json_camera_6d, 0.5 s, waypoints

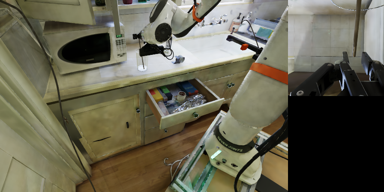R -21 -370 840, -28 -35 89, -95 20 -22, 25. Camera 518, 0 -73 -68
{"arm": {"position": [-0.021, -0.370, 0.840], "rotation": [0.101, 0.914, 0.393, -0.954, 0.201, -0.223], "gripper": 0.025}}

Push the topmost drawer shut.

{"arm": {"position": [0.015, -0.309, 0.766], "rotation": [0.135, 0.926, 0.353, -0.958, 0.213, -0.192], "gripper": 0.026}}
